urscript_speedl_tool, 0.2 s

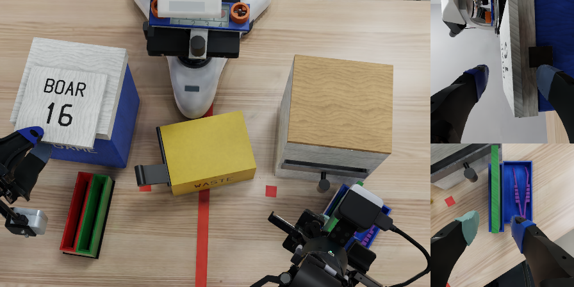R 167 745 131, 33 81 49, 82 0 -57, 33. L -244 711 253, 65 13 75, -9 99 -9, 49. Camera 903, 0 94 33, 100 0 0

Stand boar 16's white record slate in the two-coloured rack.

speedl(in_tool([0.000, 0.000, 0.000, 0.00, 0.00, 0.00]), a=5) # right
rq_move(168) # right
speedl(in_tool([-0.009, -0.015, 0.012, 0.53, 0.24, 0.00]), a=5) # left
rq_move(164) # left
